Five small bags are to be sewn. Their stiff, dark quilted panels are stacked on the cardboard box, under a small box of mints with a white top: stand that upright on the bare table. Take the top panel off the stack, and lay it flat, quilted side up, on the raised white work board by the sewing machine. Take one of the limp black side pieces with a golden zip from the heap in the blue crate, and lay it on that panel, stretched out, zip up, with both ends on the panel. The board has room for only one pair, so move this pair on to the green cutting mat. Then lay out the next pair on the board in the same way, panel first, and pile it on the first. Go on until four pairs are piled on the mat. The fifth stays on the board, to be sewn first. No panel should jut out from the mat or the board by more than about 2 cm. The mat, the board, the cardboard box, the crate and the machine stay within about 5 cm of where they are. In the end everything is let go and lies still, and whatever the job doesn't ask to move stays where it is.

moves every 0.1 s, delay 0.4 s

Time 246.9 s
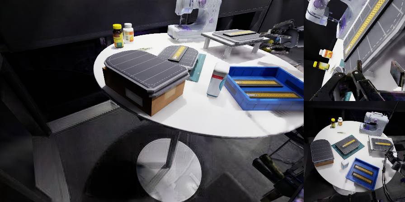C539 R622545416433533567549587507050e652428304

R500497495487522515500
R499497496487521515500
R497496498490516511500
R496494500492511507500
R496493501494507504500
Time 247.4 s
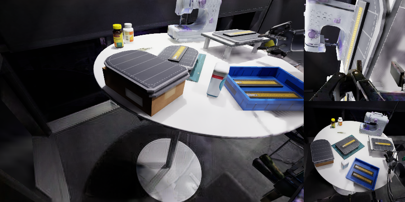C539 R623547418445530578532594487050e651428304

R497493503495505503500
R498494503495504503500
R498496502496503502500
R497498503496503501500
R497499503496503501500
